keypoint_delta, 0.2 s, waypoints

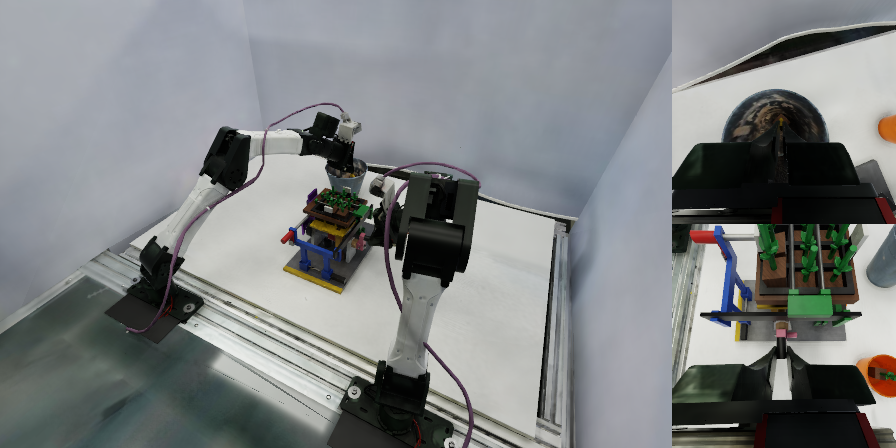R 88 585 658, -77 49 41, 48 1 88, 15. L 45 601 1036, 64 53 56, 68 -7 -73, 5. Camera 692, -1 63 77, 100 1 0

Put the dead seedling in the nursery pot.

R500500500507500513492500486 L500496501497500504504499496
